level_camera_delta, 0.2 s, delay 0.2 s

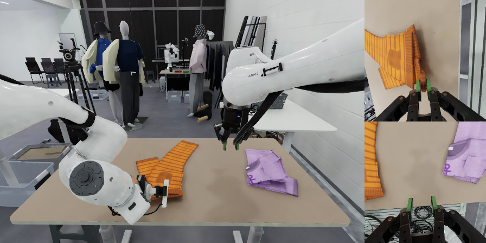R 180 356 577, 0 100 9, 100 0 -1, 37. L -133 515 482, 18 80 58, -1 59 -81, 11. Camera 563, 0 40 92, 100 1 0

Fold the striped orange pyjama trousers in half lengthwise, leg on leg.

R482464505501471514523 L497437502500500500489
